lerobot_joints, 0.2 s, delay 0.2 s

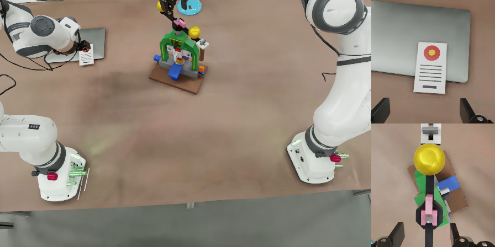R joints 13 42 63 -64 -37 87 -157, 455 4 369, 0 0 -100, -66 75 0, 63. L joints -4 0 5 -151 74 175 -81, 494 476 138, 46 8 -88, 16 -99 0, 87. Camera -315 14 1057, 41 -2 -91, -6 -100 -1
{"right_j1.pos": 12.6, "right_j2.pos": 42.0, "right_j3.pos": 62.9, "right_j4.pos": -64.4, "right_j5.pos": -36.8, "right_j6.pos": 87.1, "right_j7.pos": -156.5, "right_grip.pos": 71, "left_j1.pos": -3.8, "left_j2.pos": 0.0, "left_j3.pos": 4.6, "left_j4.pos": -150.7, "left_j5.pos": 73.7, "left_j6.pos": 175.2, "left_j7.pos": -81.0, "left_grip.pos": 99}

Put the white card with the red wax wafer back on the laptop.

{"done": true}
